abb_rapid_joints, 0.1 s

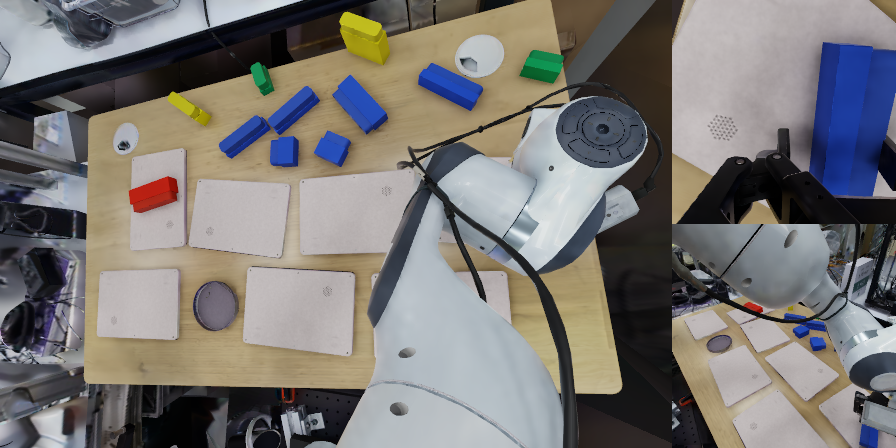R joints -34 39 5 -99 -2 138 -62, 583 -333 30, 1 0 -100, -54 84 0, 62. Camera 459 -199 700, 9 28 -95, 7 -96 -28
MoveAbsJ [-33.9,38.9,4.7,-98.8,-2.4,138.2,-61.7], vmax, fine, tool0;
g_MoveTo 62.0;

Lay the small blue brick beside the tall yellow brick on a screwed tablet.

MoveAbsJ [-33.9,38.8,4.7,-98.8,-2.4,137.7,-61.6], vmax, fine, tool0;
g_MoveTo 62.2;
